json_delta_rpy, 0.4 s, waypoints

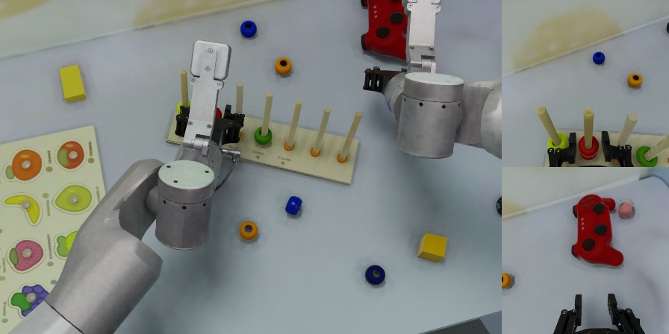R 542 -287 75, 63 -24 -74, -36 -93 0, 33. L 568 -28 51, 74 -29 -61, -40 -92 -5, 33. Camera 131 44 842, 39 -12 -91, -28 -96 0

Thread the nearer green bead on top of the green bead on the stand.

{"right": {"position": {"x": 0.0, "y": 0.2, "z": 0.1}, "grip": 0.46}, "left": {"position": {"x": -17.5, "y": 12.4, "z": 10.0}, "rotation": {"roll": 0.1, "pitch": 0.1, "yaw": 0.7}}}
